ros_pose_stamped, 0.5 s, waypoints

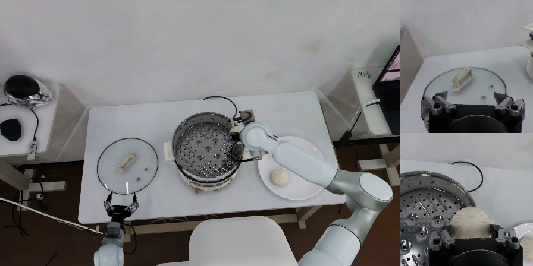R 586 -159 250, 49 6 -87, 13 -99 0, 68. L 433 328 113, 92 -4 -40, -9 -99 -12, 90. Camera 0 18 1390, 47 -2 -88, -8 -100 -2
right_pose: {position: {x: 0.5863, y: -0.1588, z: 0.2501}, orientation: {x: -0.964, y: -0.061, z: -0.257, w: 0.015}}
right_gripper: {position: 0.0684}
left_pose: {position: {x: 0.4326, y: 0.3276, z: 0.1133}, orientation: {x: -0.833, y: 0.074, z: -0.548, w: 0.026}}
left_gripper: {position: 0.0898}

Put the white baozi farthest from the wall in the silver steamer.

right_pose: {position: {x: 0.6307, y: -0.0744, z: 0.2427}, orientation: {x: -0.960, y: -0.103, z: -0.258, w: 0.026}}
right_gripper: {position: 0.0579}
